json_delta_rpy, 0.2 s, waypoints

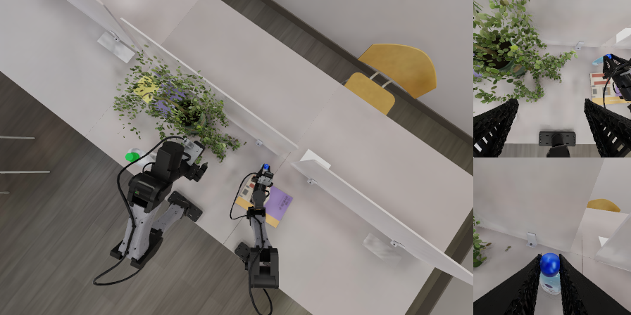R 431 11 103, 92 29 -26, 31 -95 4, 27. L 272 277 316, 46 0 -89, 2 -100 1, 94. Camera 329 123 957, 6 4 -100, 60 -80 0

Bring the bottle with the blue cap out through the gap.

{"right": {"position": {"x": -19.1, "y": 21.0, "z": 22.4}, "rotation": {"roll": 2.4, "pitch": -3.3, "yaw": -0.3}, "grip": 0.23}, "left": {"position": {"x": 0.0, "y": 0.0, "z": 0.1}}}
